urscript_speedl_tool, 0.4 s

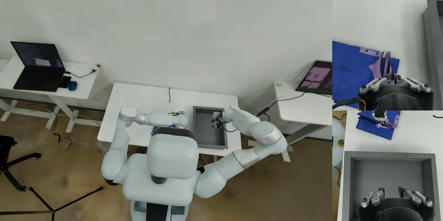R 378 1264 561, -18 96 19, 11 -17 98, 34. L 140 1385 579, 6 97 25, 99 -3 -11, 10. Camera 1466, 2 88 47, 100 -2 0

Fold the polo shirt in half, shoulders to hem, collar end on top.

speedl(in_tool([0.000, 0.000, 0.000, 0.00, 0.00, 0.00]), a=5) # right
rq_move(158) # right
speedl(in_tool([-0.007, 0.015, 0.014, 0.00, 0.00, 0.00]), a=5) # left
rq_move(190) # left
